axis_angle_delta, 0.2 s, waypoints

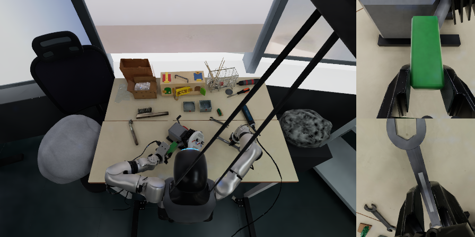R 301 -252 62, 3 11 -99, -90 43 2, 14. L 237 104 77, 61 -48 -63, -62 -79 0, 30. Camera -153 33 1061, 53 2 -85, 3 -100 -1

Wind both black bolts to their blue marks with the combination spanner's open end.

right position: -0.3 2.4 3.8; rotation: 0.83 -0.24 -0.51 11.5; gripper: 0.0
left position: 0.0 0.0 0.0; gripper: 0.0
